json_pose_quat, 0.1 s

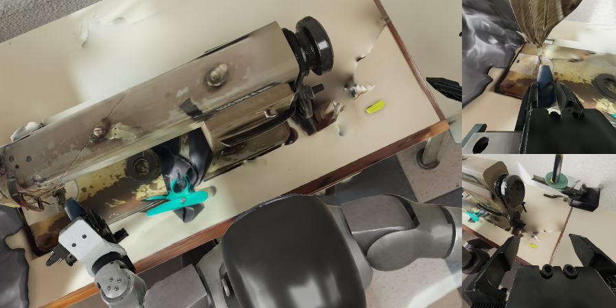R 175 -340 213, 70 40 -60, 50 -87 0, 81. L 182 263 32, 83 25 -50, 29 -96 0, 26. Camera 30 52 912, 18 -7 -98, -36 -93 0
{"right": {"position": [0.175, -0.340, 0.213], "rotation": [0.115, -0.862, -0.233, -0.434], "gripper": 0.081}, "left": {"position": [0.182, 0.263, 0.032], "rotation": [0.072, -0.857, -0.128, -0.494], "gripper": 0.026}}

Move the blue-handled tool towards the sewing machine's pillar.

{"left": {"position": [0.183, 0.264, 0.036], "rotation": [0.075, -0.854, -0.127, -0.498], "gripper": 0.000}}
